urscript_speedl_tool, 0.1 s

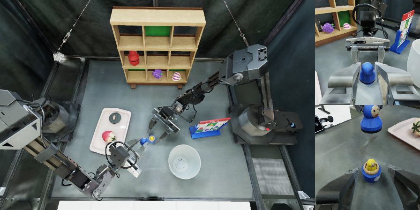R -10 695 192, -63 31 -71, -74 0 67, 47. L -49 611 148, 65 25 72, 74 0 -67, 21. Camera 723, 1 89 46, 100 -2 0

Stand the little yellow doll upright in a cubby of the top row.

speedl(in_tool([0.028, -0.002, -0.007, 0.01, 0.11, 0.00]), a=5) # right
rq_move(54) # right
speedl(in_tool([-0.004, -0.002, 0.000, 0.00, 0.00, 0.00]), a=5) # left
rq_move(255) # left
